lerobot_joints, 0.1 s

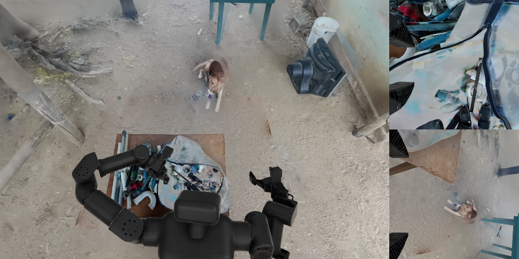R joints 22 -13 -31 -153 1 72 47, 373 -336 233, 78 23 -58, 27 -96 -1, 105. L joints -94 61 -106 -119 156 52 72, 308 218 190, -1 6 -100, -40 -92 -5, 53. Camera -86 -3 1465, 50 3 -87, 4 -100 -1
{"right_j1.pos": 21.8, "right_j2.pos": -12.8, "right_j3.pos": -31.2, "right_j4.pos": -152.9, "right_j5.pos": 0.8, "right_j6.pos": 72.0, "right_j7.pos": 47.1, "right_grip.pos": 100, "left_j1.pos": -93.8, "left_j2.pos": 60.5, "left_j3.pos": -105.5, "left_j4.pos": -118.6, "left_j5.pos": 155.5, "left_j6.pos": 52.4, "left_j7.pos": 72.1, "left_grip.pos": 51}

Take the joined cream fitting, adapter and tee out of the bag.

{"right_j1.pos": 21.8, "right_j2.pos": -12.8, "right_j3.pos": -31.2, "right_j4.pos": -152.9, "right_j5.pos": 0.8, "right_j6.pos": 72.0, "right_j7.pos": 47.1, "right_grip.pos": 100, "left_j1.pos": -93.7, "left_j2.pos": 57.4, "left_j3.pos": -105.9, "left_j4.pos": -120.2, "left_j5.pos": 157.0, "left_j6.pos": 50.2, "left_j7.pos": 73.9, "left_grip.pos": 51}
